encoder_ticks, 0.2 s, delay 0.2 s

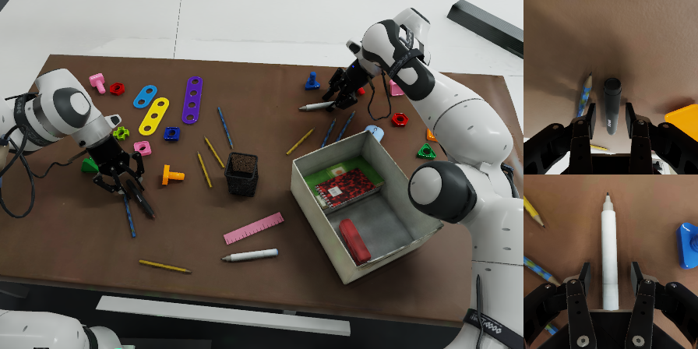R joints -4 71 28 -35 9 100 -96, 761 -165 13, -15 56 -82, 97 23 -2, 47. L joints -1 8 3 -130 -23 108 -27, 402 366 16, -41 -40 -82, 71 -71 0, 38. Camera -8 -38 847, 51 6 -86, 9 -100 -2
2006,2857,2371,1647,2149,3188,956,47,2039,2141,2085,565,1791,3280,1746,38

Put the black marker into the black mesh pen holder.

2006,2858,2380,1651,2132,3186,942,47,2039,2141,2084,564,1790,3280,1746,38
